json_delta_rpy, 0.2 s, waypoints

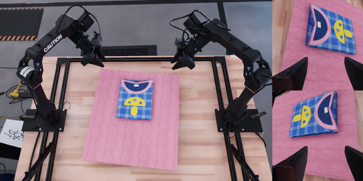R 200 -157 242, -33 65 -68, 89 -3 -45, 49. L 217 175 240, -37 -62 -69, -90 5 44, 50. Camera -286 -9 1043, 41 3 -91, 1 -100 -3

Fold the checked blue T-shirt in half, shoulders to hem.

{"done": true}
